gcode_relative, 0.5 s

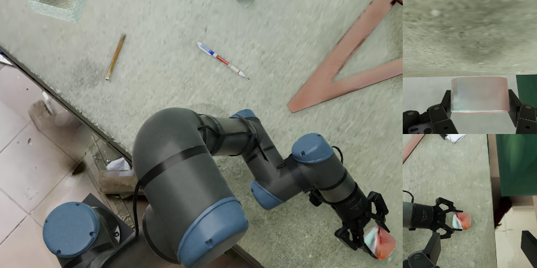R 371 -320 410, 47 -2 -88, -1 -100 2, 88. L 428 -278 72, -6 -82 -57, 100 -7 -1, 61. Camera 85 -34 1262, 22 19 -96, 64 -77 0

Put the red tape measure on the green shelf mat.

T2 G91 G1 X-0.3 Y0.2 Z11.4 A0.0 B0.0 C0.0 S21.4
